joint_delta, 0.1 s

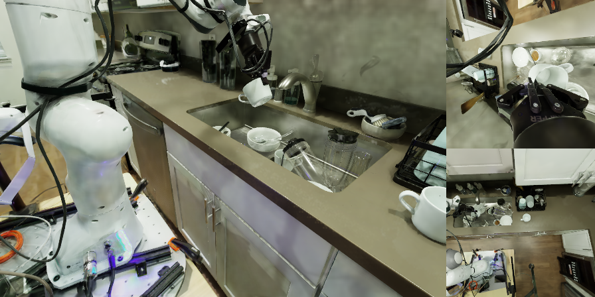R joints 18 6 -2 -105 -35 95 26, 553 9 177, -4 -61 -79, -2 79 -61, 7. Camera -20 -489 354, 54 68 -50, 78 -62 0

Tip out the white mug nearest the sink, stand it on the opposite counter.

R442430456438707630371493
